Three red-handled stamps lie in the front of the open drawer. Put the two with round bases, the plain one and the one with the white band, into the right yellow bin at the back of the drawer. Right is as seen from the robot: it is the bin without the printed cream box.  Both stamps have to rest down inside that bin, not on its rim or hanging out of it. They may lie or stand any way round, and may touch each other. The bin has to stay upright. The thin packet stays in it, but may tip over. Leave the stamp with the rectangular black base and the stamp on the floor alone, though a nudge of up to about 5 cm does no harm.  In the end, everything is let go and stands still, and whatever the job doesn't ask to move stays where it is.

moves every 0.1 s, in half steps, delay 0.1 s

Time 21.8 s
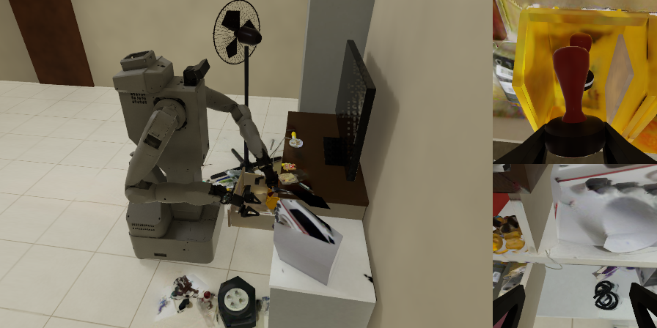C535 R514778557593534488487499401089e356769583 L543808626541590487512509599042e482737733

L506544503486488499490
L508538501496494500490
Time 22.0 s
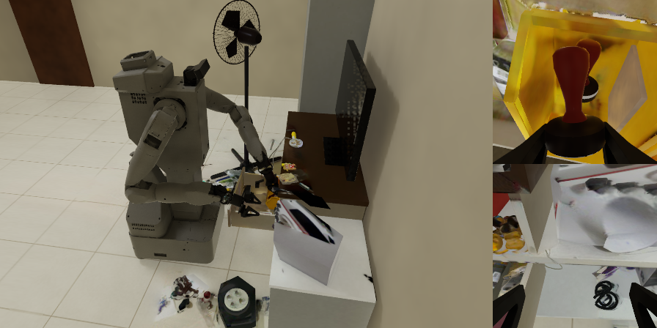C535 R514778557593534488487499401089e356769583 L543814627541590483507515599042e480739733

L508526497
L509514491
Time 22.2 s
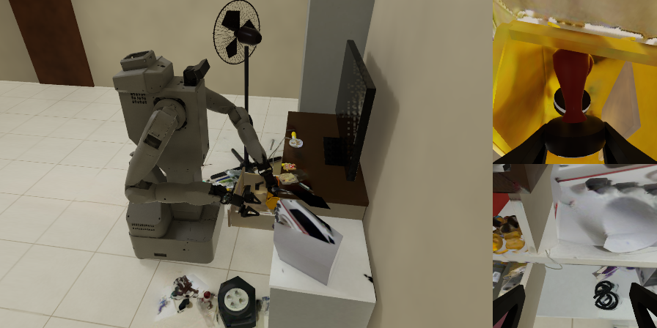C535 R514778557593534488487499401089e356769583 L544817629541590485505514599042e479740733

L501506488
L499504490
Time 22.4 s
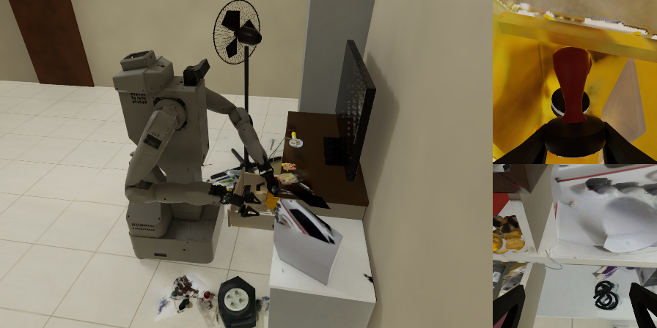C535 R514778557593534488487499401089e356769583 L545818627541590484506515599042e480740732

L500502496500502500514
L500502498500502500511
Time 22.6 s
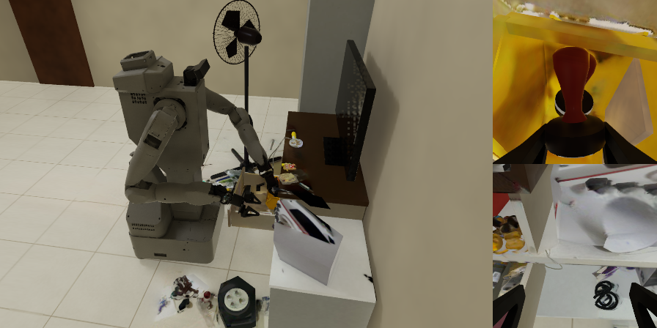C535 R514778557593534488487499401089e356769583 L545818627541590484506515599042e480740732

L498500498500502500509
hold
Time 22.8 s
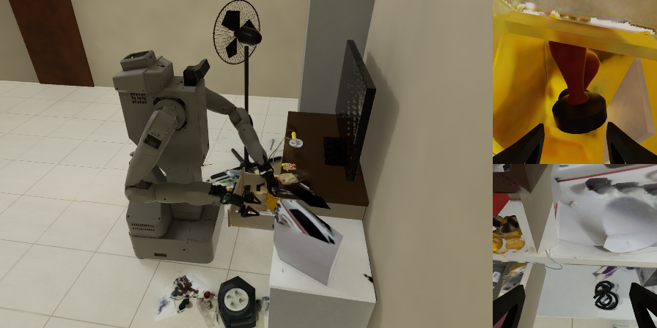C535 R514778557593534488487499401089e356769583 L545818627541590484506515599051e480740732

hold
hold
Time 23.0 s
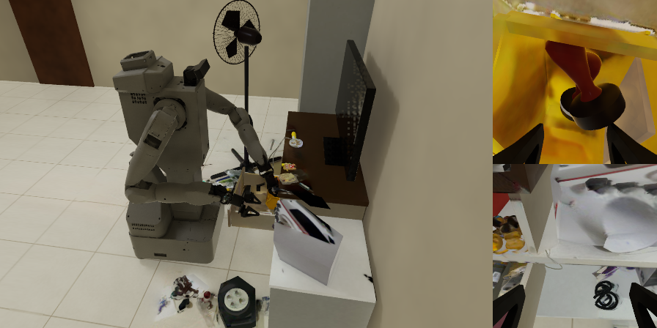C535 R514778557593534488487499401089e356769583 L545818627541589484506515599051e480740732

L490478501
L481454506
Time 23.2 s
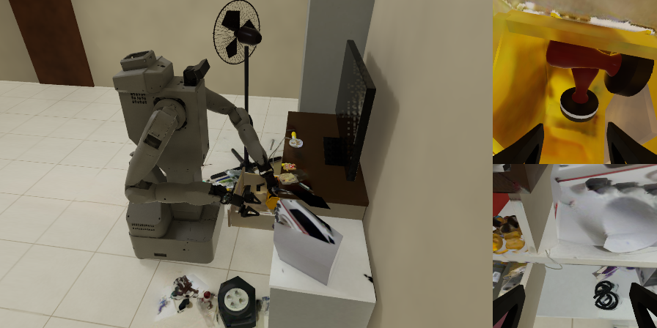C535 R514778557593534488487499401089e356769583 L544817627541589483507515599051e480740732

L469428507500500496500
L471414513499500492500
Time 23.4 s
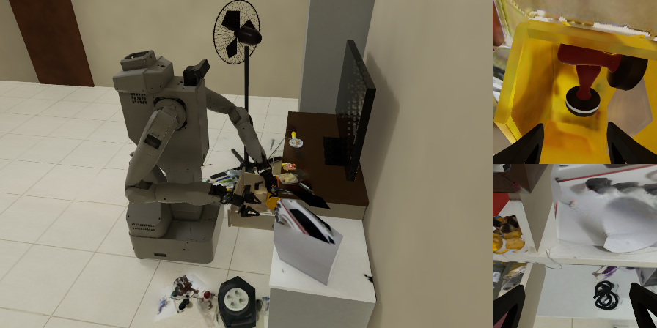C535 R514778557593534488487499401089e356769583 L541810627542589483508515599051e479738735

L456412521500498498508
L442416526501498506508e483482544
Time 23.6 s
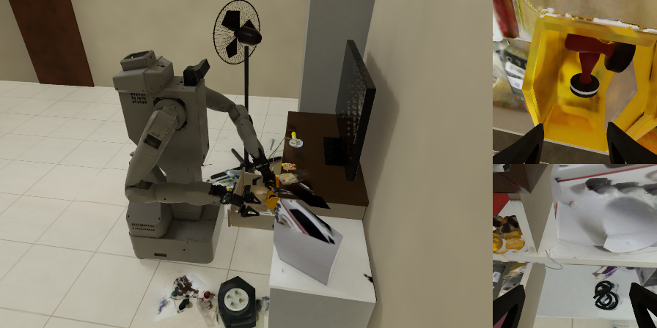C535 R514778557593534488487499401089e356769583 L537802628543589483508515599054e479736739

L464450518500500504505e485492528
L489486509
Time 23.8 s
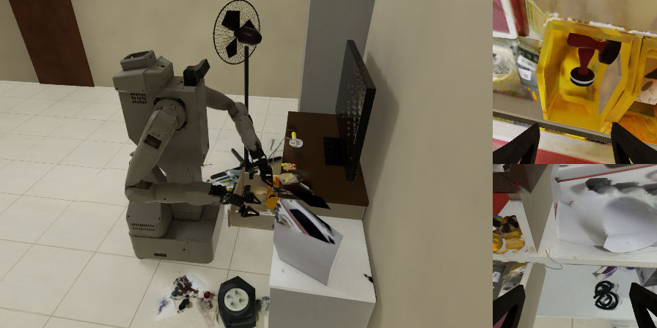C535 R514778557593534488487499401089e356769583 L534794629543589483507516598058e478735741

L493512507
L492508503
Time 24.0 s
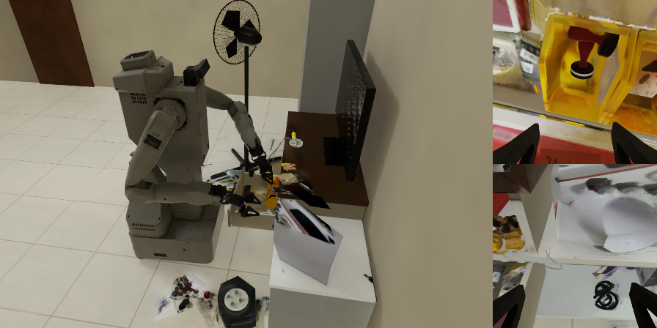C535 R514778557593534488487499401089e356769583 L533794630543589483507516599059e477734743

hold
hold
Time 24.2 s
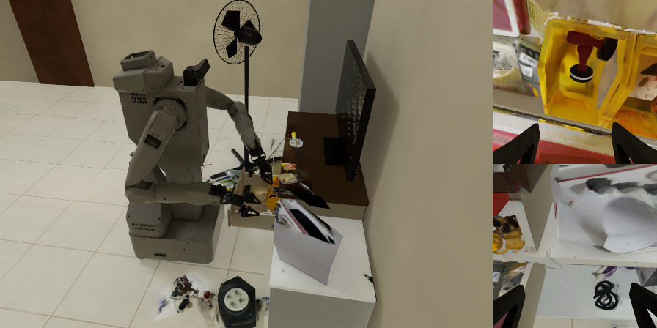C535 R514778557593534488487499401089e356769583 L533794630543589483507516599059e477735743

hold
hold
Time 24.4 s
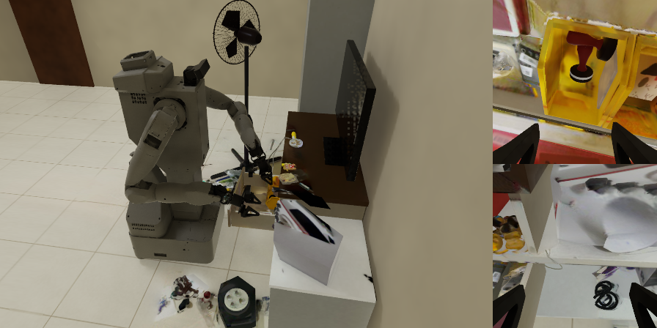C535 R514778557593534488487499401089e356769583 L533794630543589483507515599059e477735743

hold
hold
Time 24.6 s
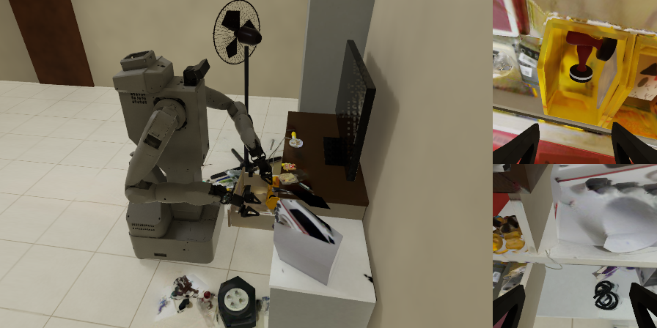C535 R514778557593534488487499401089e356769583 L533794630543589483507515599059e477735743

hold
hold
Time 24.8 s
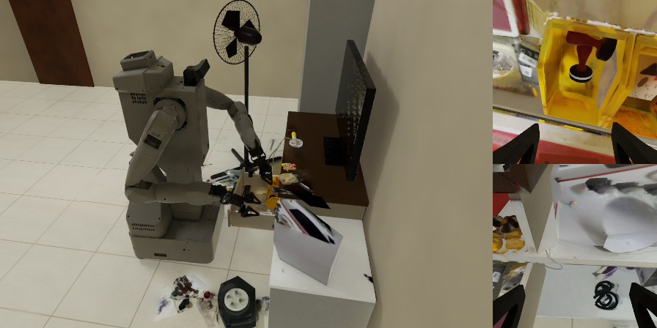C535 R514778557593534488487499401089e356769583 L533794630543589483507515599059e477735743

hold
hold
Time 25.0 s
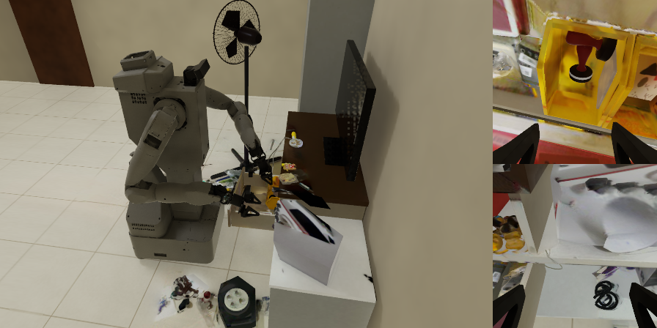C535 R514778557593534488487499401089e356769583 L533794630543589483507515599059e477735743

hold
hold
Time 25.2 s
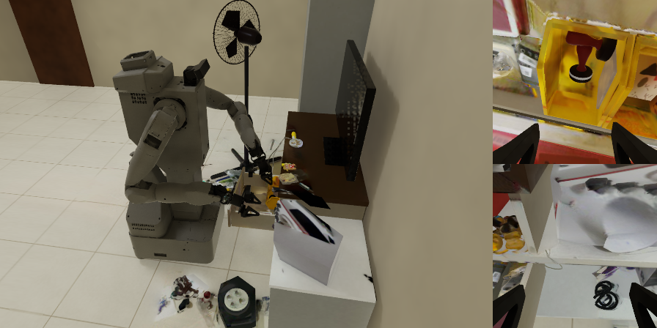C535 R514778557593534488487499401089e356769583 L533794630543589483507515599059e477735743

done
